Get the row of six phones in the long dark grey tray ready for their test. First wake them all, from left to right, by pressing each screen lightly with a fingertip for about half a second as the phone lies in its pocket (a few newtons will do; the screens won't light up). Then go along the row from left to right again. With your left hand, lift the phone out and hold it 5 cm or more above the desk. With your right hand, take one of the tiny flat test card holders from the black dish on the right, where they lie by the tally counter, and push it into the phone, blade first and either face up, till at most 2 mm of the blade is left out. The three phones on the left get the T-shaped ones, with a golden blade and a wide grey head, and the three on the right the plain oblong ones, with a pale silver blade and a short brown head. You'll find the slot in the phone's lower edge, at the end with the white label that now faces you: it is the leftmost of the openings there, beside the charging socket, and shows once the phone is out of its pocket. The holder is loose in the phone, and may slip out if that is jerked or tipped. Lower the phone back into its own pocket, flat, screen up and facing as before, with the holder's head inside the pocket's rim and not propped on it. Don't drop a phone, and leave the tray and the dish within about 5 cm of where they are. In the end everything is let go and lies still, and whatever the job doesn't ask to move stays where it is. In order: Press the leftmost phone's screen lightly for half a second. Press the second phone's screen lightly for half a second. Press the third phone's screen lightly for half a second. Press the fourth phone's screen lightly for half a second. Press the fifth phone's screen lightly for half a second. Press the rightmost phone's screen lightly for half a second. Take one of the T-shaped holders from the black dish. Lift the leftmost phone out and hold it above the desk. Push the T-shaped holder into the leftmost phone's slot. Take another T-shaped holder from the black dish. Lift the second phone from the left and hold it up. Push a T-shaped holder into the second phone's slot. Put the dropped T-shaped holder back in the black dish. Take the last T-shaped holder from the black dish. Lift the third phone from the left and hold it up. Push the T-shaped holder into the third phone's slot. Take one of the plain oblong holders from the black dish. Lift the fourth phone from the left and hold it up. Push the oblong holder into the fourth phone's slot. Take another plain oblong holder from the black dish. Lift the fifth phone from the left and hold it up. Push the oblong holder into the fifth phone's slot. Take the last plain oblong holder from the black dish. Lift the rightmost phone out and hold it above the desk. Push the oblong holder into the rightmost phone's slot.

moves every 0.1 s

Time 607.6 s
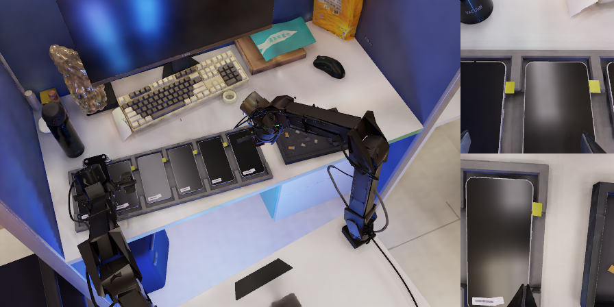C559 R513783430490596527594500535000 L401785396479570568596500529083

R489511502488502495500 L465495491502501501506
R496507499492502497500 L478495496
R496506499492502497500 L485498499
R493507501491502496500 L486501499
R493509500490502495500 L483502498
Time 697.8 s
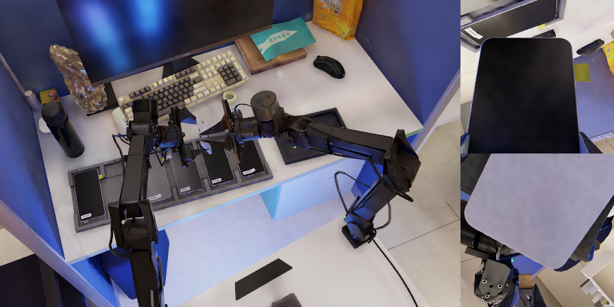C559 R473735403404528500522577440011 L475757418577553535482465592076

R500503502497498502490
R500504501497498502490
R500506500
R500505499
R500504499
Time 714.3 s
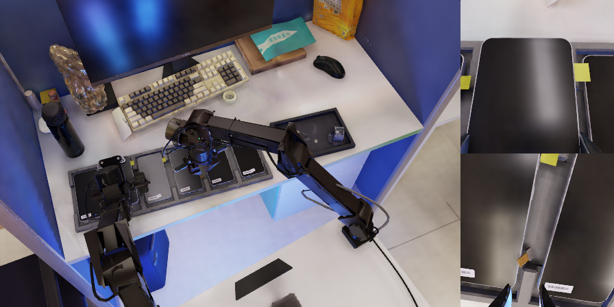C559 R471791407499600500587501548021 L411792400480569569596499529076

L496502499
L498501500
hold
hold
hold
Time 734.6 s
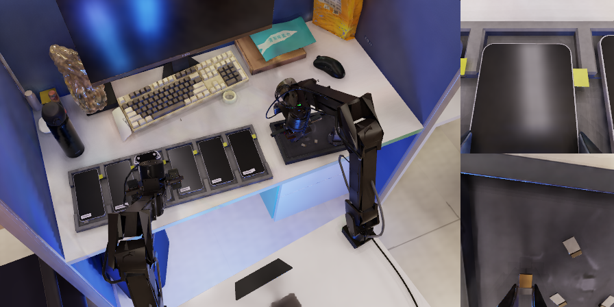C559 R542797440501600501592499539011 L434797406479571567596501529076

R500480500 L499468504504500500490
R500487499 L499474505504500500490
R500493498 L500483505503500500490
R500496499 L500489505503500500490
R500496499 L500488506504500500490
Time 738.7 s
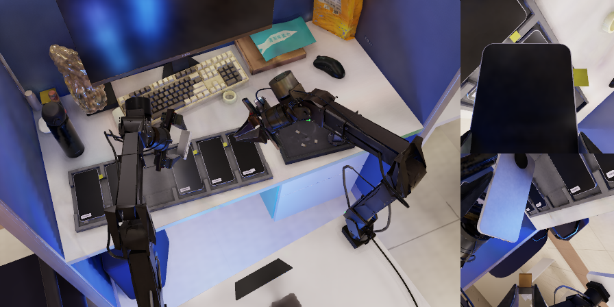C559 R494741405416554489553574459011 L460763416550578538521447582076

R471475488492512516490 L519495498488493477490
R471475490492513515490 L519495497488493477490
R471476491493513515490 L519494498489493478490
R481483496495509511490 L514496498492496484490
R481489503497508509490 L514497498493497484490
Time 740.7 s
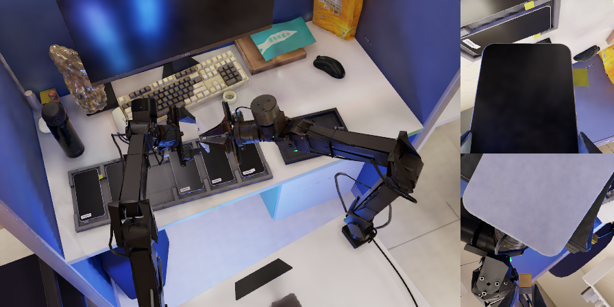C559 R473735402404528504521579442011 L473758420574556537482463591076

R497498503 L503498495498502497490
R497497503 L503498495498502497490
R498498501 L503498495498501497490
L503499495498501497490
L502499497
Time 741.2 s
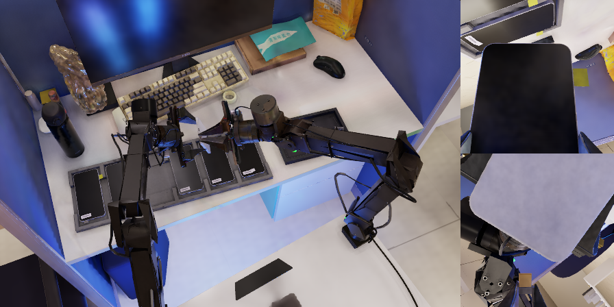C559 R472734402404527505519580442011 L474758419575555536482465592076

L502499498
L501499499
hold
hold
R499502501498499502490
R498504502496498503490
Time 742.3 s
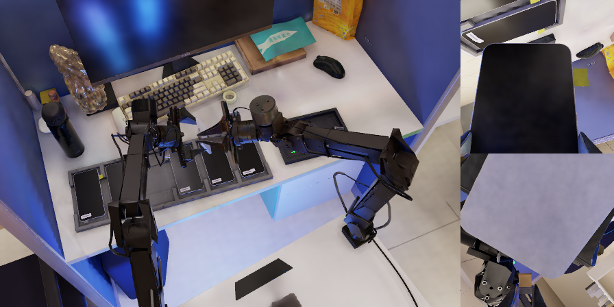C559 R471736403403524503518578441011 L474758418576555535482466592076

hold
hold
hold
R501503500
R501505501
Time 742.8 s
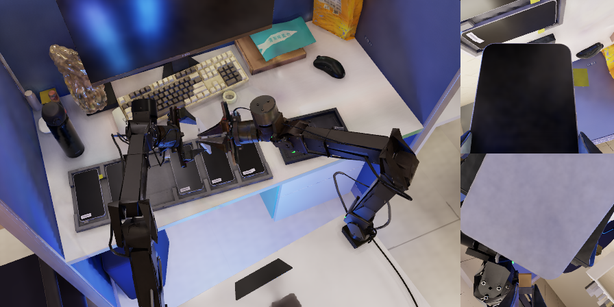C559 R472736403403524502518578440011 L474758418576555535482466592076

R500504501
R500503500
R499503500
R499503500
R498504500
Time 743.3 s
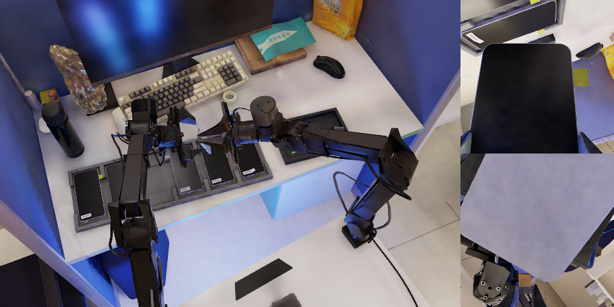C559 R471737403403523502518579441011 L474758418576555536482466592076

R498504500
R498504501
R498503501
R498502500
R498503500
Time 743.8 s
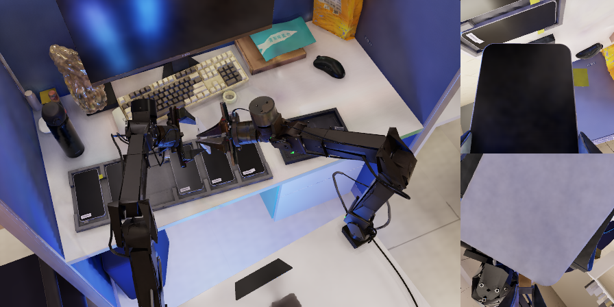C559 R471737403403523502518579441011 L474758418576555536482466592076

R499503499499501500490
R499504498
R501504497498498502490
R502504496496495503490
R503504495492493503490
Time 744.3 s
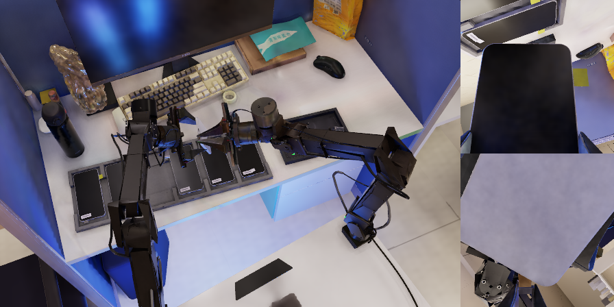C559 R471737403402519499516578439011 L474758418576555535482466592076

R503504495488494503490
R503503496484496502490
R502501498481497501490
R501501499478498499490
R500501499477499498490 L498500500
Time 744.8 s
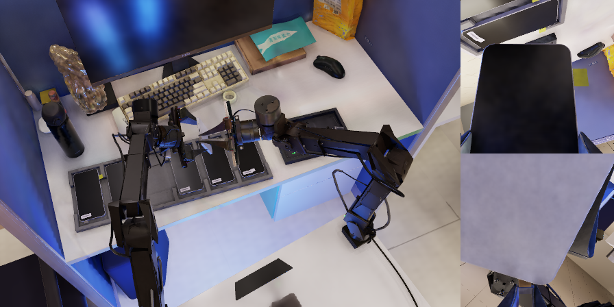C559 R472737404401514492515560422011 L475758418576555535482466592076

R500502500478500497490 L498500500
R500502501479501497490
R499503503484501497490
R499504503488500497490
R500505503493500498490
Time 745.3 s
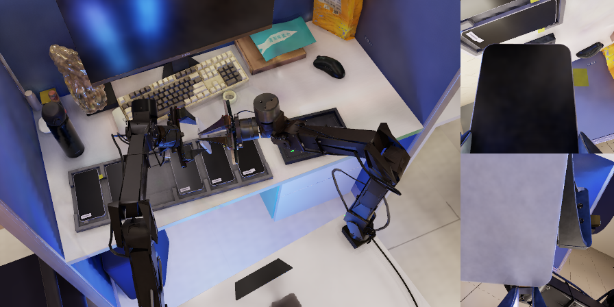C559 R472738405401514490515540409011 L474757418576555536482465592076

R500504504496500499490
R500504503
R500504503
R500503503
R500503503
R500504503
R500503503
R500503503
R500503503
R501503503
R501502502
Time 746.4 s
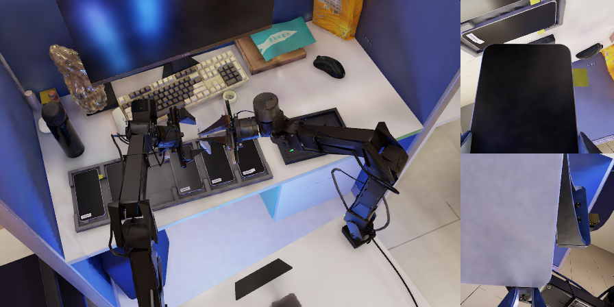C559 R472738405402514488516538409011 L474758418576555536482465592076

R500502502
R500502502
R501502502
R501502502
R500502502
R500502502
R500501502
R500501502
R500502502
R500501502
R500501502
R500501502
R500501502
R500500502
R500500502
R500500501500501499531
R500500501500501499531
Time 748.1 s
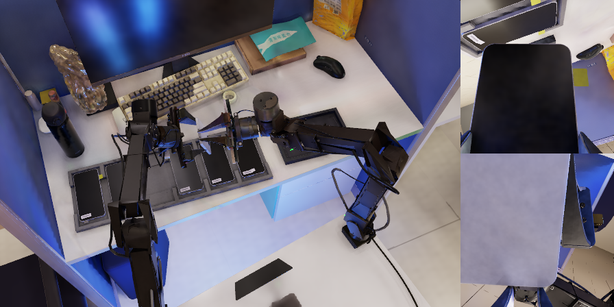C559 R472738407401514491513538408027 L474758418576555535482466592076

R500501499500500499522
R500503492499496499505 L499498502
R500503491499495499500 L499498502
R500503491499495499500 L499498502
R500503491499495499500 L499498502
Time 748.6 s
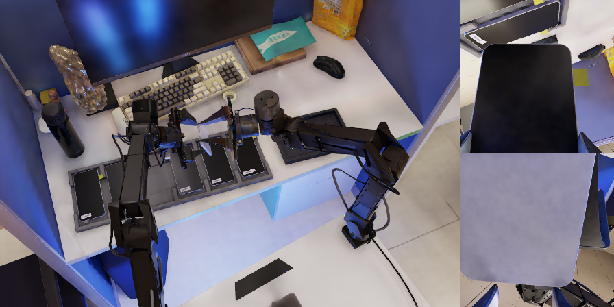C559 R472737408401514494511538408040 L474758418576555535482466592076

R500503491499496499500 L499498502
R500503491499496499500 L500498501
R500499490498495499500 L500498501
R500495488498494499500 L500498501
R499492486497493499500
R499491485497492500500
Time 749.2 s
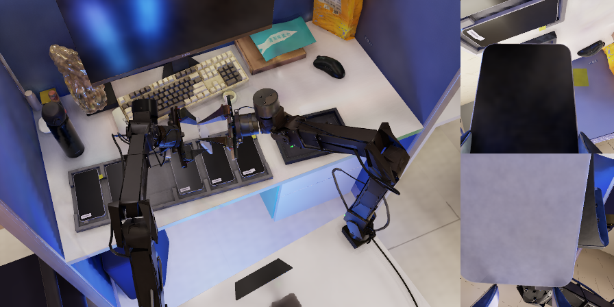C559 R472736408402516493512536407040 L475757418577554535482466592076

R499491485497492501500 L499502501
R499490486498493502500 L499503501
R499490487499493502500 L498503501
R499490487500494502500 L498503501
R499491487500494503500 L499503500
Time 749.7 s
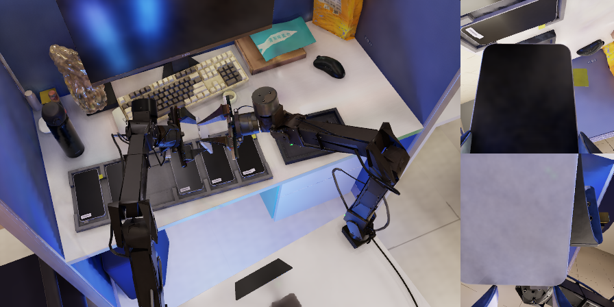C559 R472736407402518491514533407041 L475757418577553535482466592076

R499491488500494503500 L498504500
R499490488500494503500 L498504501
R499490488500494503500 L499503500
R499490492501496504500 L499503500
R499490497502498504500 L499504499
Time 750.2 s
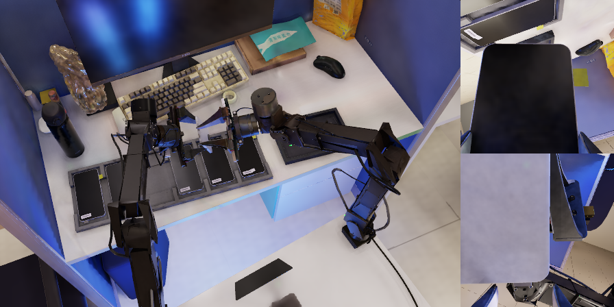C559 R471736405402517486519532407041 L474757418577554536482465592076

R499491499502499503500 L499504499
R500494499 L500503499
R500496500
R500497500
R499498500
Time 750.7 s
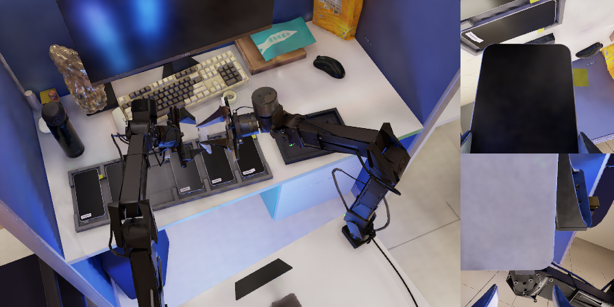C559 R471735404402516486519533408041 L474758418576554536481466592076

hold
hold
hold
hold
R500500501500500500460
R500500501500500500460
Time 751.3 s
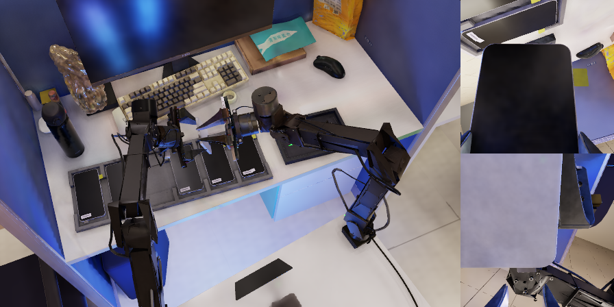C559 R471734404402515486519534408016 L474758418576555535482466592076

R500501500500500500475
R500501500500500500494
hold
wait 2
R501504501
R501507502
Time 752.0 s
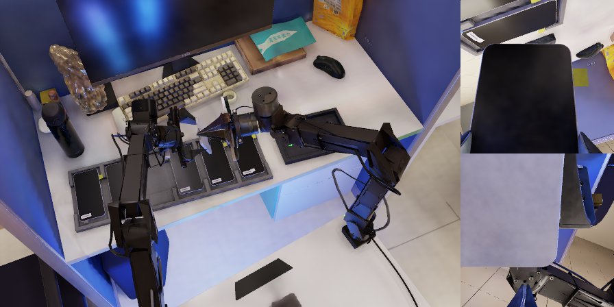C559 R471734404402515486519534408000 L474758418576555535482466592076

R500508502
R500508503
R501507503
R501506502
R501505501
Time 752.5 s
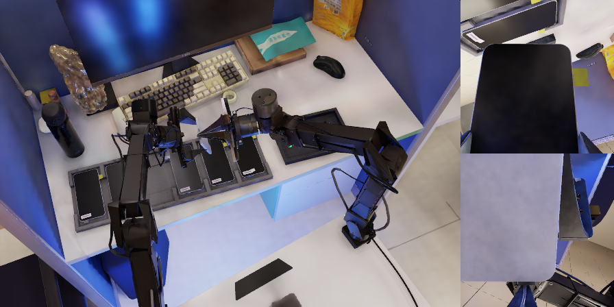C559 R471737405402514485519534408000 L474758418576555536482466592076

R501504501
R501504501
R501504501
R501504501
R500504501
R500504501
R500504501
R500503501
R500503501
R500503501
R500502500
R500502500
R500502500
R500502500
R500502500
hold
R500502501
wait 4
R506493497504501499500
R511485493508501499500
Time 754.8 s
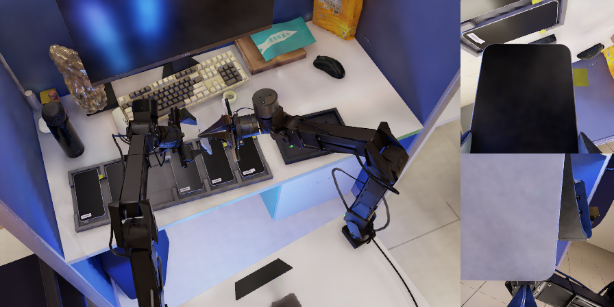C559 R473737405402517486519536408000 L475758418576555535482466592076

R513484491515501499500 L497501499502502503490
R511483490521500500500 L492505500503502508490
R510481489524499502500 L488509499504503513490
R509481489525498503500 L486514499504504517490
R510483491525496502500 L485518498504505519490
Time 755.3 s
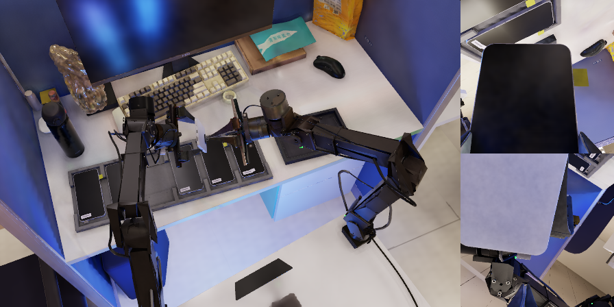C559 R479735402404526495520559422000 L472756417573559535492457590076

R512486492525495501500 L484520498504505519490
R516491497523492500500 L483521498504504520490
R519494502521488499500 L482519499504504520490
R522499505518484497514 L482517499505505520490
R522501505516481496505 L483515498505505519490
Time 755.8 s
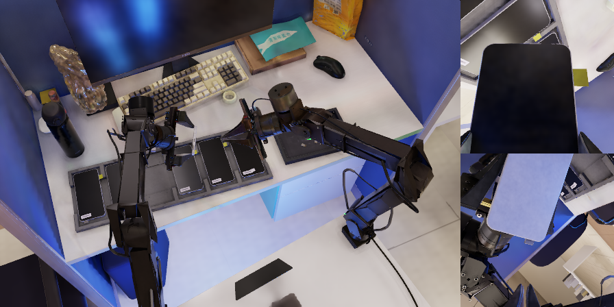C559 R488738404408538490537575445005 L466761416561572534511450586076

R522505506515480495500 L483515498505505519490
R523507506514480495500 L482514497505505520490
R523507506514480495507 L482514497505505520490
R523507507515480496508 L482514497505505520490
R523508508515480496507 L482514498506505520490
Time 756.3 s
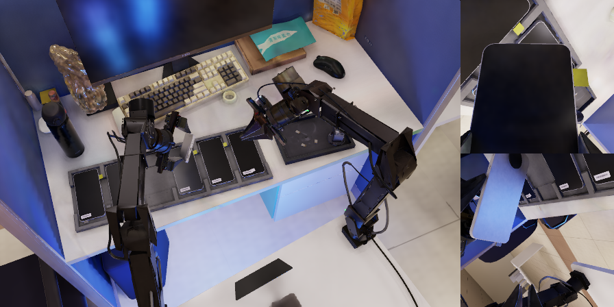C559 R500747409421556475561573471007 L461764414548580536530447579076

R523508508514480496500 L481513499506505521490
R522509509514481496505 L481512500506505521490
R522510511515482495500 L481512499506505521490
R522510513515482495505 L480512499506504520490
R522511513515482495500 L480512500506504520490
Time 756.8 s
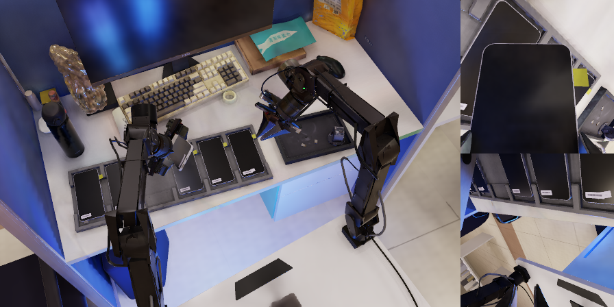C559 R513755415439572467576565503014 L456768412533586540550448570076

R522512514515482495500 L479511501507504521490
R522512515515483495500 L479510500507505521490
R521512516515483496506 L479510500506504521490
R521512516515483495506 L478510501506504521490
R520513517515483495500 L479511501506504522490
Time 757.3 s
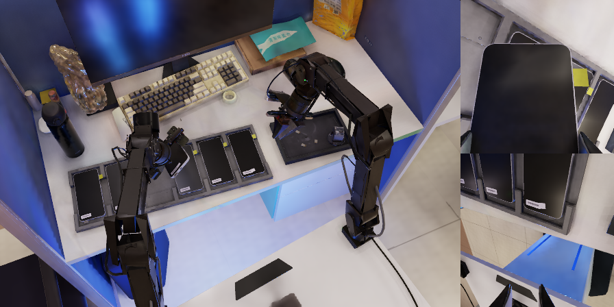C559 R526763420460586468579550535021 L450771411518587546567455559076

R520513518516484495500 L478511501507504522490
R520514518516484495500 L478512501507504522490
R520515519516484495500 L477513501507503521490
R519518520515484495500 L477515501507503521490
R519521521516484495500 L477515502507503521490
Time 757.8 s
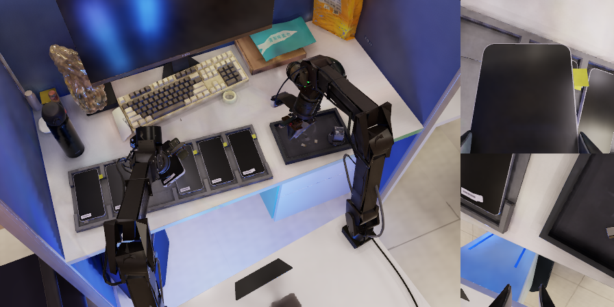C559 R539773426481595477573530562021 L446778409504584554582466546076

R509512516511490499500 L481509503505501517490
R508513516511490499500 L481507503505500516490
R510519517512489498500 L480510502506500517490
R509517516511490498500 L481510501505500516490
R508516518512490498500 L481509501505500516490
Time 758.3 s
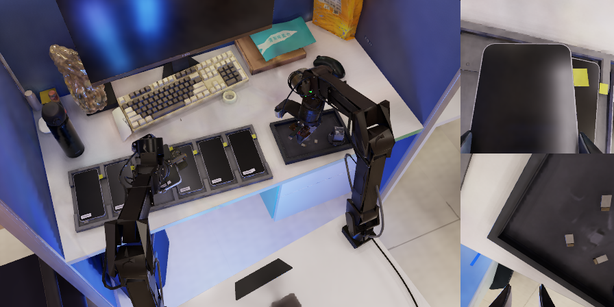C559 R547784430493599486563515576021 L442783409496580559589476538076

R508518517512490498500 L480507502505499516490
R508517517512491499500 L480508502505499516490
R502508515510494501500 L482505502504498513490
R500505515509495501500 L482505501504498512490
R499506513508495501500 L482505501504498513490
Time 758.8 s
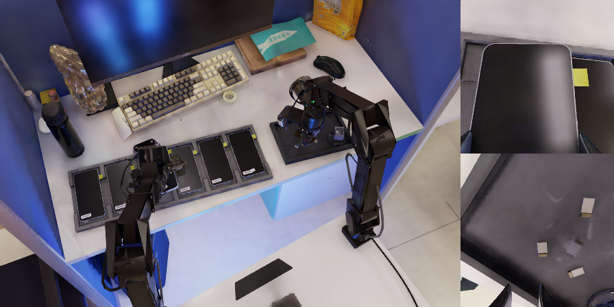C559 R552792433501600495554504584021 L440787408491576565594484532076

R500506512507496501500 L482506500503497513490
R499504512507496502500 L482504501503497512490
R498503512506497502500 L483504501503497511490
R496500510505498503500 L486502501502496510490
R494497509504499503500 L485503500502496510490
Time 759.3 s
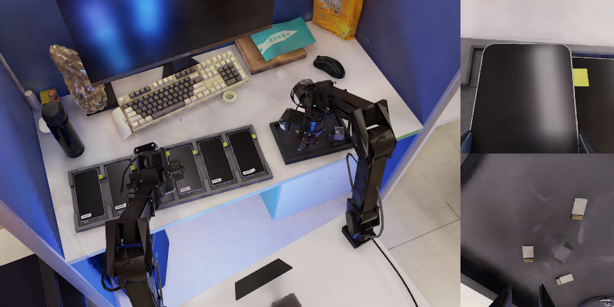C559 R554795435503600499550500587021 L438789408488572568595490528076

R493497507504500504500 L484505500502496511490
R493497507504500504500 L484507499502497512490
R493496507503500504500 L483506500502496511490
R493495508503500504500 L485505500501495509490
R494496506503500503500 L487503500501495507490
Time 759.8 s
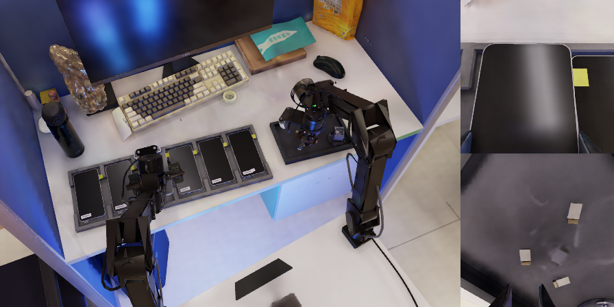C559 R554795436502600500550499587021 L437790408485570570597495526076

R496498503 L487502499500495506490
R497499502 L488503499500495506490
L489503499500495506490
L489502499500495506490
L490501499500495505490
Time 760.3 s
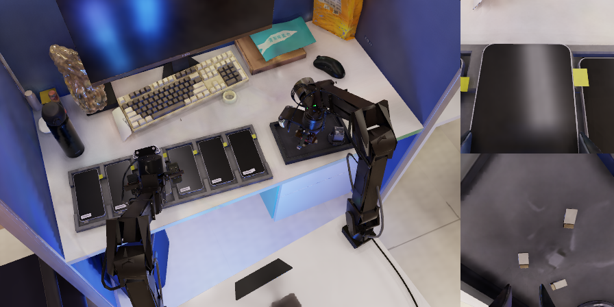C559 R553794437500600502550498587021 L435791408481569570596498528076

L493501499500497503490
L496501500
hold
hold
hold
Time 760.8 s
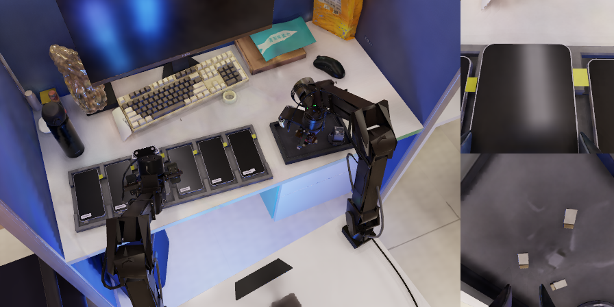C559 R553794437500600502550498587021 L434791408479568570596500530076

hold
hold
L500504500
L501508500500500501490
L501512500
L500511500
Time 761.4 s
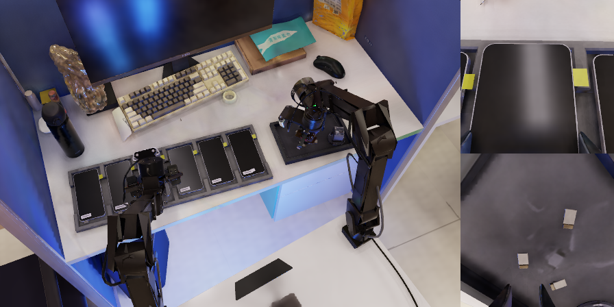C559 R553794437500600502550498587021 L433794408478568570595500530076

L501508501
L501506501
L501507500
L501506500
L501505500
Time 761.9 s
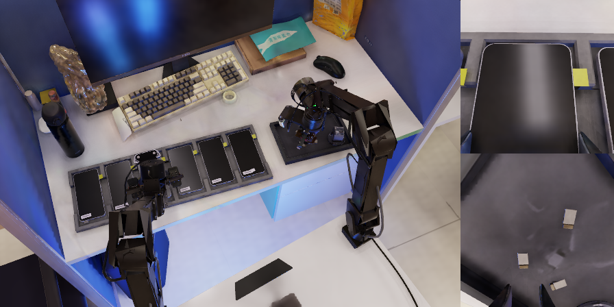C559 R553794437500600502550498587021 L433797408478568570595501530076

L501504500
L501504500
L501504499
L500503499
L500502500
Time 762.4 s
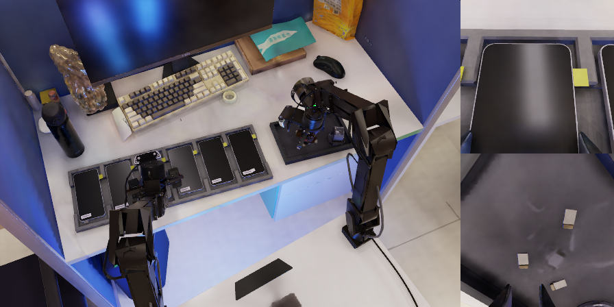C559 R553794437500600502550498587021 L433798409478568570595501530076

hold
hold
hold
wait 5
L501501499500500500514
L501501499500500500511
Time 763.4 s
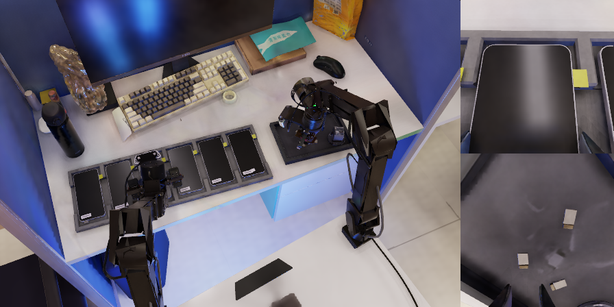C559 R553794437500600502550498587021 L433798409478567571595500530082

L501501499500500500508
L501503497
L501503497
L501502498
L500497499
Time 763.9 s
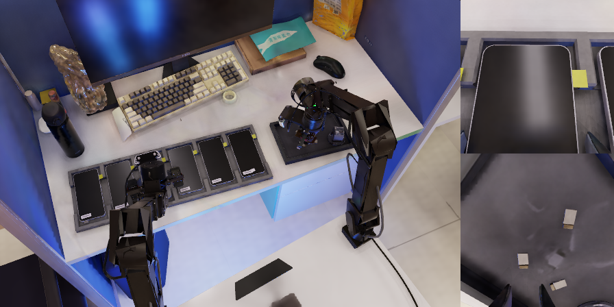C559 R553794437500600502550498587021 L433798409478567570595500530086

L500492499
L504479501
L509467504
L521475507
L530490508
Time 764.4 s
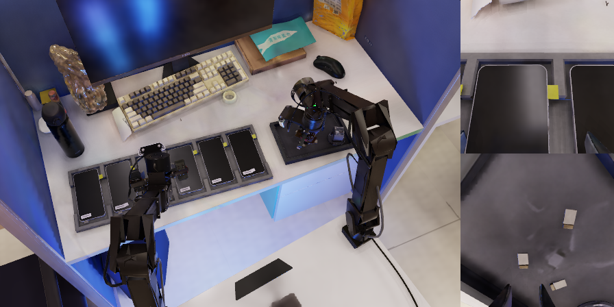C559 R553794437500600502550498587021 L439789411478567571596501528086

L533499507498499499500
L519501505
R500505499500499500500 L514500504
R499509499500498500500 L514500505
R499510498 L516500505
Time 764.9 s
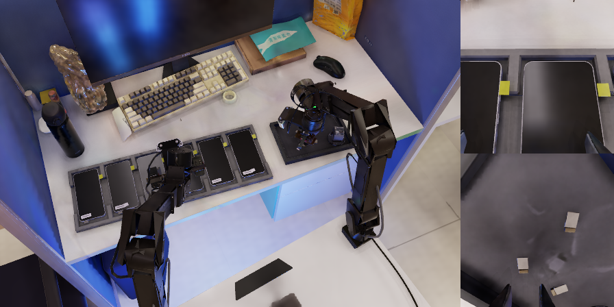C559 R553796437500600502550498587021 L451789413479568570596501528086

R499509499500497500500 L513501504
R500507499 L509500503
R500505499 L505500502
R500504499 L503501502
R500505499 L503503502
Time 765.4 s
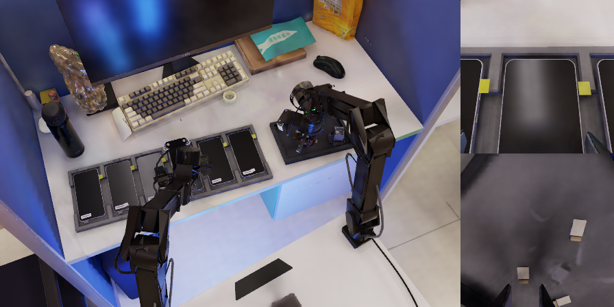C559 R553798437500600502548498588021 L455790414478568570596501529086

R500506498 L505504502499499500500
R500506499 L505503503
R500506499 L504503503
R500504499 L502502502
R501502499
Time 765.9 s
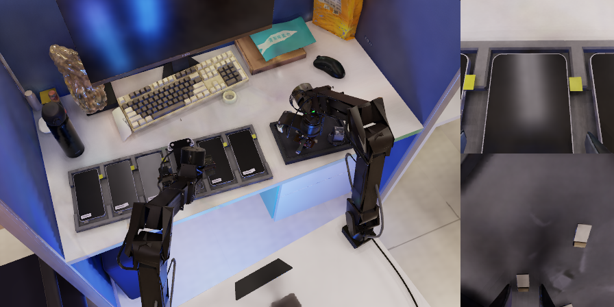C559 R552800437500600502548498588021 L457792415479569569596501528086

R501502499 L499498501
R500502498
R500502498
R501502499
R500501499
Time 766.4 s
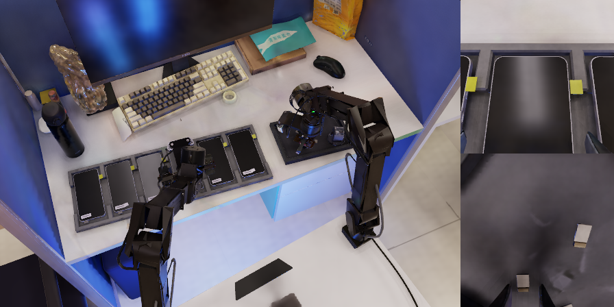C559 R552800437500600502548498588021 L457792415478569569596501529086

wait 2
L501506500500500499500
R500500499 L502512500501500498500
L502513500
L502512500
L502510501
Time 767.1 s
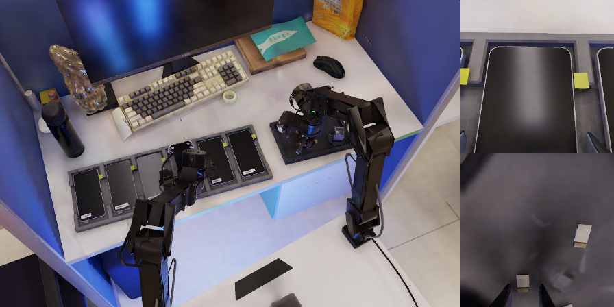C559 R552800437500600502548498588021 L457796415478569569595501530086

L501511501
L501508501
L501505501
L501503501
L501503500
